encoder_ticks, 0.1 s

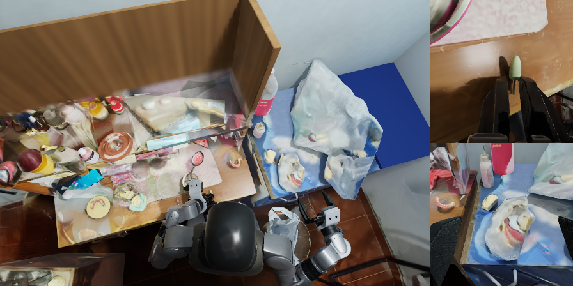R joints 22 -19 -69 -37 30 42 73, 167 -281 184, 90 35 -26, 36 -93 -2, 82. L joints 13 22 -6 -42 -98 56 58, 161 63 17, 43 -40 -81, 14 -86 49, 8. Camera 45 49 1081, 30 1 -95, 9 -100 1
2296,1835,1265,1629,2389,2526,2879,82,2197,2299,1985,1571,938,2685,2713,8

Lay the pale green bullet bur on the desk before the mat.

2296,1833,1269,1621,2388,2530,2875,79,2198,2298,1983,1571,938,2684,2714,0
